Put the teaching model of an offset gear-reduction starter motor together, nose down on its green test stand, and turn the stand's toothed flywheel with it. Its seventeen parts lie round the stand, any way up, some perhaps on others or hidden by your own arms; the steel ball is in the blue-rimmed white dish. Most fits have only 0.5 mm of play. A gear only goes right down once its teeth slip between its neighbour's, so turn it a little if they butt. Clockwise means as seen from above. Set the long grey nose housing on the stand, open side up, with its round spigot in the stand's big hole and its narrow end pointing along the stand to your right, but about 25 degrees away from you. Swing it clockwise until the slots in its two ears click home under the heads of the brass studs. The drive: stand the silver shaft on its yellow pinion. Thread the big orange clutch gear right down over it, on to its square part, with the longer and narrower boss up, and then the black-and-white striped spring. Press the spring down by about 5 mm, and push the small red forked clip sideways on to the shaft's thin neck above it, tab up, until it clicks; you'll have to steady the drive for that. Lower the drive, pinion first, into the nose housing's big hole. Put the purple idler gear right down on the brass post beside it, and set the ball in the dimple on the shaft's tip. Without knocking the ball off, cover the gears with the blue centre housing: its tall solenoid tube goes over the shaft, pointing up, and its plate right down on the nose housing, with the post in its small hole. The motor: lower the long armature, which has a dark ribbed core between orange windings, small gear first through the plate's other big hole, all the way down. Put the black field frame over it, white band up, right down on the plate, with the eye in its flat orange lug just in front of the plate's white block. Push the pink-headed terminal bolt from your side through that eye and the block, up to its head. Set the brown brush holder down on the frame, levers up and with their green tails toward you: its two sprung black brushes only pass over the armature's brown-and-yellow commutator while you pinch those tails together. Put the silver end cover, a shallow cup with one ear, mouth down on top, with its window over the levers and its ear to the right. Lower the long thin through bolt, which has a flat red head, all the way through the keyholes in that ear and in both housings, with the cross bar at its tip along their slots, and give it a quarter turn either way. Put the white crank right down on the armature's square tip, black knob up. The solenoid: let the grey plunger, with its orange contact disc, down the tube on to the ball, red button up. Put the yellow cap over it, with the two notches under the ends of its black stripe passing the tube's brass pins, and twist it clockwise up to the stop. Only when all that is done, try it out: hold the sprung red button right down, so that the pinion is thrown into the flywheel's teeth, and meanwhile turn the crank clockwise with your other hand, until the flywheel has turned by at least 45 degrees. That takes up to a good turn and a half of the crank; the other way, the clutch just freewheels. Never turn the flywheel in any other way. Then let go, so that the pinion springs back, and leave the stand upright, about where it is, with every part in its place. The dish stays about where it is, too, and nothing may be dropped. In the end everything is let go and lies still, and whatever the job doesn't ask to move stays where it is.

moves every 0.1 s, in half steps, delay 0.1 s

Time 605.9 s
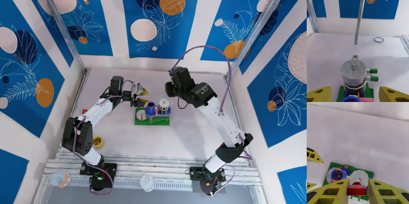C557 R524656378481567572598506520017 L499684377597524510510500400048

R539540512479530485490
R536544508479526485490
R533546511479524485490
R533550513479522483490
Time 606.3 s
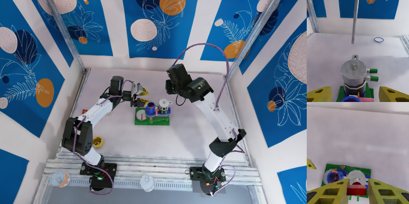C557 R526657379487570570599506512017 L499684377597524510510500400048

R533548511479522483490
R532544509481520483490
R530538505483518485490
R530534501485514485490
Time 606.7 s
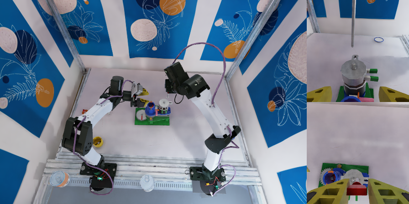C557 R526660381492574566600505506017 L499684377597524510510500400048

R528530501487512487490
R528530501489512486490
R526530503489512486490
R520526503491508488490
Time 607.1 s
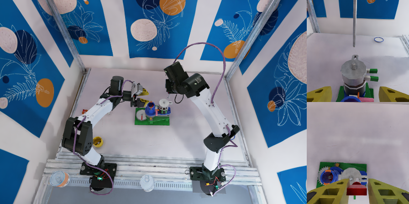C557 R528661381495576565600503504017 L499684377597524510510500400048

R514518501494506490490
R508508498498502494490
R504500498
hold
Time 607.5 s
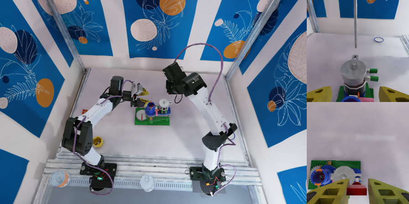C557 R530664382501578563600499500017 L499684377597524510510500400048

hold
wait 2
R498510498
R496520496
R494526498
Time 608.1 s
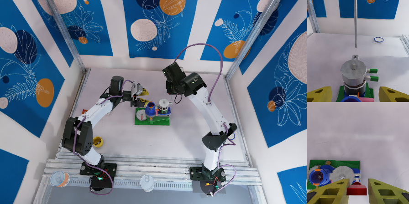C557 R531668381503580560600496500017 L499684377597524510510500400048

R490508500508496506490
R490488502514498509490
R492482502515498511490
R492484504515498511490
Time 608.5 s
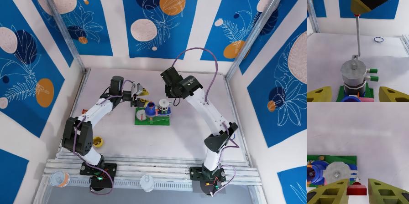C557 R531672381504580559600494500017 L499684377597524510510500400048

R492492502512498509490
R492496502510498508490
R490496504508498506490
R488494507506498506490
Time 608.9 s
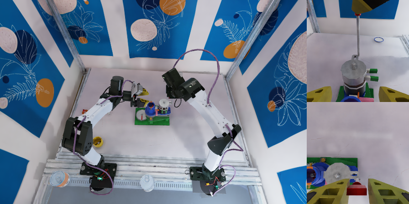C557 R531672381503579561600496500017 L499684377597524510510500400048

R488496505506498506490
R490496504504498506490
R490496504504498504490
R490496502504496504490
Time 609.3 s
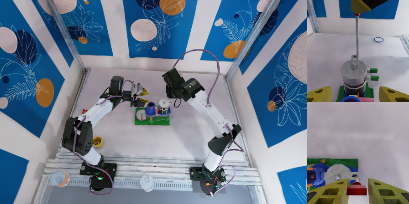C557 R531672381503578562600496500017 L499684377597524510510500400048

R490496502504496504490
R492496500
R494496498
R496496498
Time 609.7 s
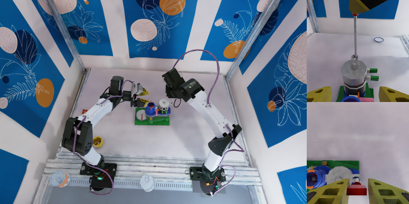C557 R531672382502577563600498500017 L499684377597524510510500400048

R496496496
R498496494
R498496494
R498496496
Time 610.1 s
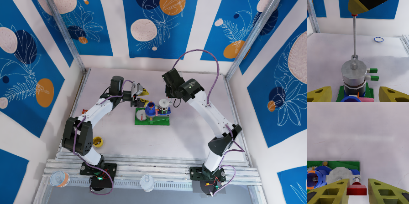C557 R530672382502577563600498500017 L499684377597524510510500400048

R498496496
hold
hold
hold
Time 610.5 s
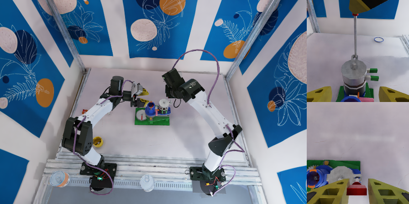C557 R530672382501577563600498501017 L499684377597524510510500400048

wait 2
R504504500
R504510502
R504516502500502500490
R500520504
R498524506
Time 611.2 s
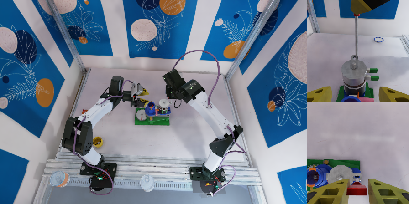C557 R530672381500577564600498501017 L499684377597524510510500400048

R498528506
R496528508
R496528508
R496528508
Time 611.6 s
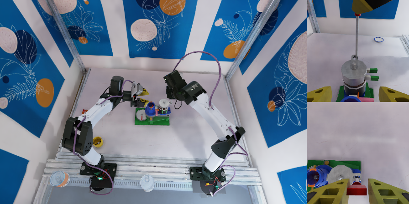C557 R531672381500576565600500501017 L499684377597524510510500400048

R496528508494500496490
R496528508494500496490
R496528508494502496490
R496526508494502496490
R496526506494502496490
R496526506494502496490
R498508506494502496490
R498492504494502498490
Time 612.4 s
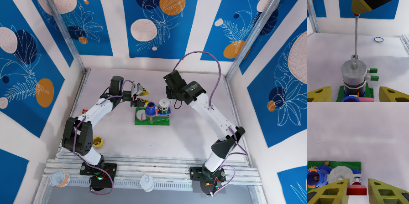C557 R531672381500576565600500501017 L499684377597524510510500400048

R498492502494500498490
R502484494
R506476490
R508472490
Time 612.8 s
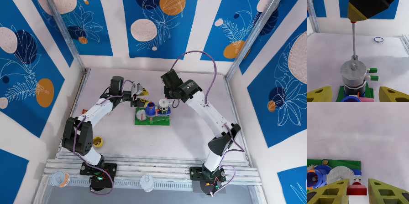C557 R529675382501578563600497502017 L499684377597524510510500400048

R508472490
R508472490
R508472490
R508476492
R506484494
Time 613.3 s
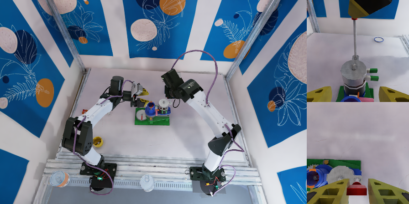C557 R529673382501578563600498502017 L499684377597524510510500400048

R506490496
R504492498
R504492498
R504492498
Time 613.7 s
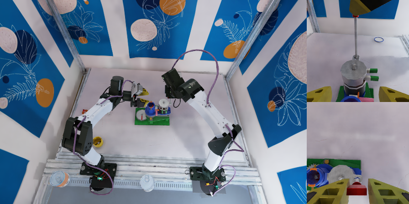C557 R529673381500578563600498502017 L499684377597524510510500400048

R502494500
R502494500
R502494500
R502496500
R500496500
R500496500
R500496500
R502496500
R502496500
R502496500
hold
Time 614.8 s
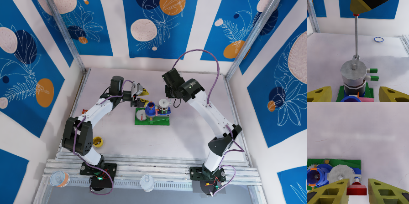C557 R530672381500578563600498502017 L499684377597524510510500400048

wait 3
R498508500502502498490
R498514500
R500518500
R498520502504504500490
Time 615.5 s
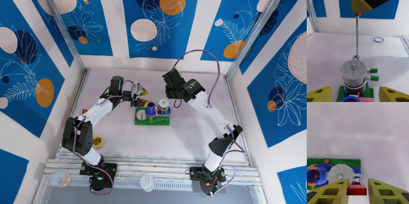C557 R530672380500578563600499501017 L499684377597524510510500400048

R496524502504504500490
R496528502504504498490
R494528504
R492528506
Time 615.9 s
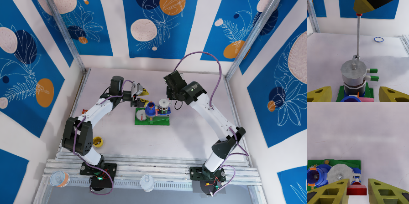C557 R531672380500576565600500500017 L499684377597524510510500400048

R490526508
R490528508
R492528506
R492528506
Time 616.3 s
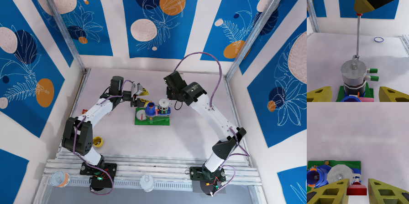C557 R531672380500576565600500499017 L499684377597524510510500400048

R492526506
R492524502
R496516502
R496510502
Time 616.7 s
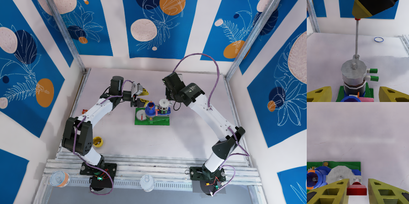C557 R530675381501575566600499499017 L499684377597524510510500400048

R498506500
hold
R502496498
R502496498
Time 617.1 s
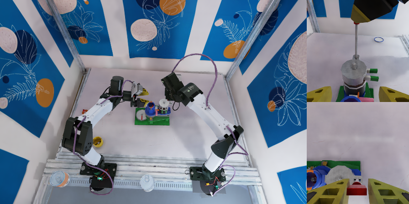C557 R530676381502576565600498499017 L499684377597524510510500400048

R502496498
R502496498
R502496498
R502496498
R500496498
R500496498
R500496498
R500496498
R500496498
R500496498
R500496498
R500496500
R502496500
R502496500
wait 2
R502508502
R504520504
R504530504
R504538506
R504534506
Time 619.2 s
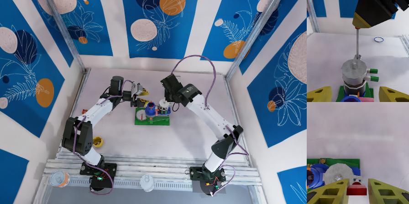C557 R530680380503578563600497499017 L499684377597524510510500400048

R504528508504500504490
R502526508504500504490
R502526510506500504490
R500528508506498506490
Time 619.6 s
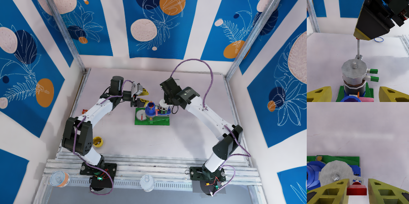C557 R530686380503578562600496500017 L499684377597524510510500400048

R500522510506498506490
R500514510506498506490
R500506510506500506490
R500506510506500506490
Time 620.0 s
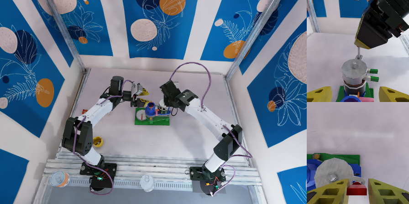C557 R530690380503579561600496500017 L499684377597524510510500400048

R502508510508500506490
R502510510508498506490
R503510512506498506490
R501502512506498506490
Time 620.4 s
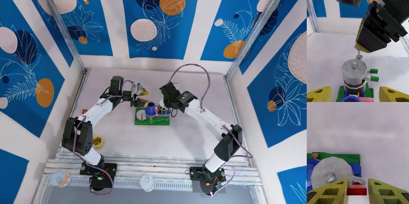C557 R530693380503579561600496500017 L499684377597524510510500400048

R503498512506500506490
R503498512506500506490
R503498512506500506490
R503498512506500506490
R503498512506500506490
R502496510506500504490
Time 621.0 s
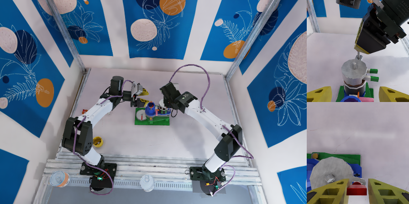C557 R530694380502579562600497501017 L499684377597524510510500400048

R500494508506500502490
R500494504
R500496502
hold
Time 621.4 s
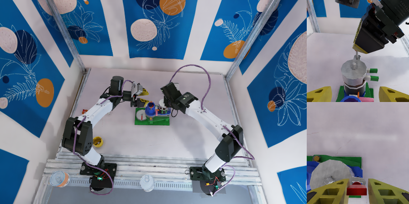C557 R530693381501577563600498501017 L499684377597524510510500400048

hold
R502498504
R502498506
R502498504
R502498504
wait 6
R502510502
R502520502498500498490
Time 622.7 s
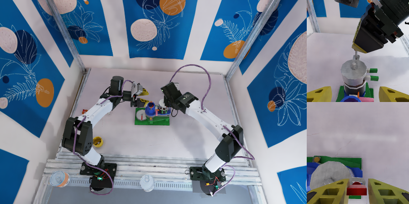C557 R530693381500577564600499501017 L499684377597524510510500400048

R502520500
R502526498
R500530498
R502532496
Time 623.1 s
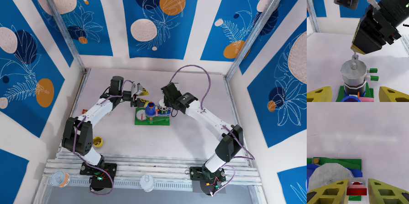C557 R530694382500576565600499501017 L499684377597524510510500400048

R502538496494498498490
R500544496492498496490
R500550496490498496490
R500552494488498497490
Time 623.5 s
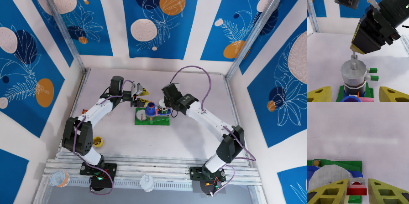C557 R530694382500575567600500501017 L499684377597524510510500400048

R500552492488498497490
R500552490486498495490
R501552488484498493490
R501552486484498493490
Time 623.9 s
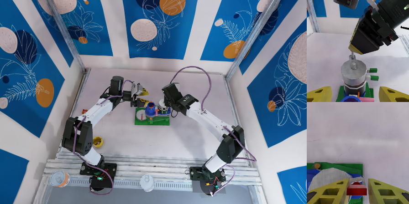C557 R530694383499573568600501500017 L499684377597524510510500400048

R501552486484498493490
R501550486484498493490
R501550486484498493490
R501550486484498493490
R501534486484498493490
R499518486484498493490
R499504484484496493490
R497488484484496493490
R497490484486496495490
R497500486488498495490
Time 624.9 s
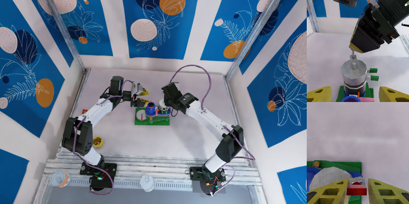C557 R530692383500575566600499501017 L499684377597524510510500400048

R497512486488498495490
R495514486488498495490
R495512488490498496490
R495510488490498496490
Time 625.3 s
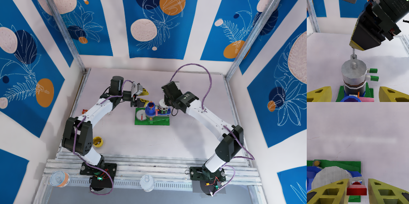C557 R530692383501575566600499501017 L499684377597524510510500400048

R495510488490498496490
R496510490492498498490
R498510492494498498490
R498506494
